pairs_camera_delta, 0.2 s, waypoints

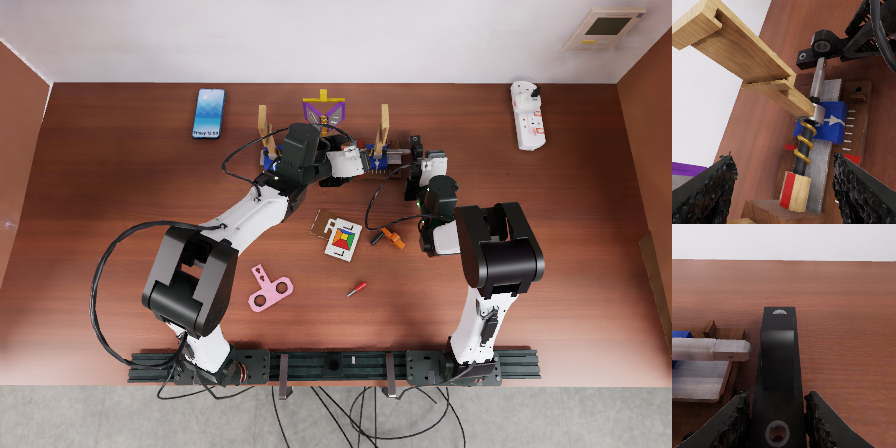R 210 -146 948, -6 -76 64, 100 -5 3, 26. L 33 -159 842, 66 -38 65, 24 92 30, 51. Camera 903, 0 -31 -95

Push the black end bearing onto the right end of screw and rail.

R: position x=-2 y=+2 z=+9 rotation rx=-0.5 ry=+1.6 rz=+2.2 grip=-26 | L: position x=+0 y=+0 z=+0 grip=+1
